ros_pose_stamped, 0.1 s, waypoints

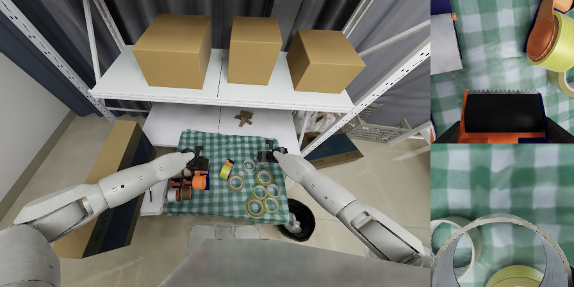R 564 -256 139, 35 9 -93, -1 -99 -10, 81. L 469 136 211, 14 -27 -95, -10 -96 26, 57. Base. Camera 161 60 1007, 51 1 -86, 0 -100 -1
right_pose: {position: {x: 0.5643, y: -0.2557, z: 0.1392}, orientation: {x: -0.983, y: 0.015, z: -0.176, w: 0.048}}
right_gripper: {position: 0.0810}
left_pose: {position: {x: 0.4690, y: 0.1362, z: 0.2112}, orientation: {x: 0.987, y: -0.041, z: 0.076, w: 0.133}}
left_gripper: {position: 0.0565}
base: {forward: 0.0000, left: 0.0000, turn_left: 0.000}

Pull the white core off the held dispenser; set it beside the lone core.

right_pose: {position: {x: 0.5728, y: -0.2702, z: 0.1091}, orientation: {x: -0.984, y: 0.011, z: -0.176, w: 0.026}}
right_gripper: {position: 0.0744}
left_pose: {position: {x: 0.4694, y: 0.1361, z: 0.2111}, orientation: {x: 0.987, y: -0.041, z: 0.079, w: 0.131}}
left_gripper: {position: 0.0401}
base: {forward: 0.0000, left: 0.0001, turn_left: 0.000}
